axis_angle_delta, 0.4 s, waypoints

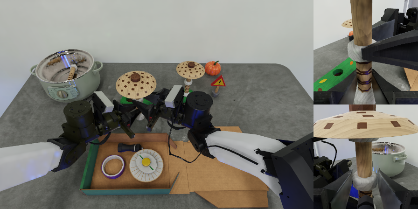R 434 20 208, 43 90 3, 90 -43 -5, 33. L 433 26 166, 63 -75 -18, -77 -64 -2, 18. Camera 73 -34 605, 65 0 -76, 0 -100 0

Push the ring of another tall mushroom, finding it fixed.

right position: -0.3 0.2 0.5; rotation: 0.67 -0.74 0.05 6.1; gripper: 4.5
left position: -0.4 0.4 -3.0; rotation: 0.55 0.83 0.07 5.6; gripper: 0.0
